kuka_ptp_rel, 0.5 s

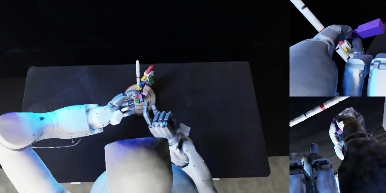R joints -4 -17 67 113 129 -37 -22, 407 -34 259, 98 21 2, 10 -35 -93, 54, tips -53 -63 203, -51 -128 203, -26 -75 100, -5 -78 94, 13 -85 83. L joints 121 -35 -58 109 75 6 13, 471 20 242, 44 -87 24, 7 -24 -97, 10, tips -39 86 192, -40 104 193, -25 76 99, -4 79 94, 15 84 84. Camera 67 -8 1231, 36 0 -93, -1 -100 -1

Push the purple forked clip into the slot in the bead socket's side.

R: GRIP(55.4)
L: PTP_REL {A1 -1.82, A2 0.97, A3 2.29, A4 0.49, A5 1.73, A6 0.98, A7 2.04}
L: GRIP(0.0)
